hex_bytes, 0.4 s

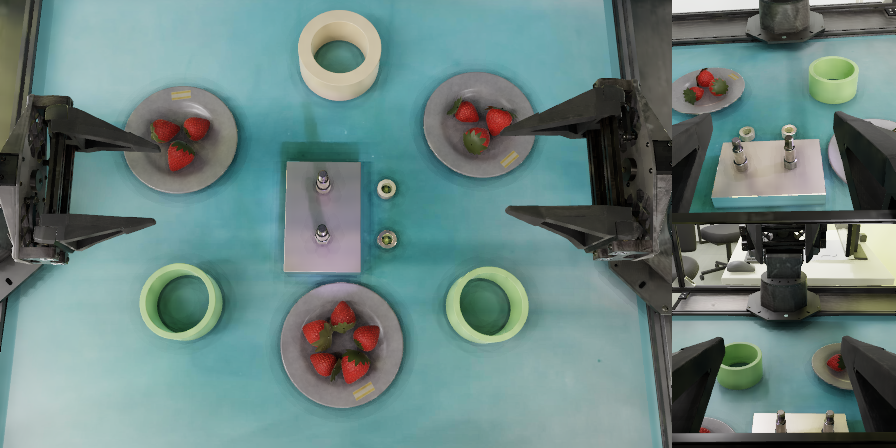R 167 489 160, -100 3 0, 0 -1 100, 64. L -180 541 163, 99 14 0, 0 4 -100, 64. Camera 793, 1 97 22, 100 -1 0

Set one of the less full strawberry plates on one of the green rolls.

7B28B79DC73759A9AD00063A6F481088F58EA70000
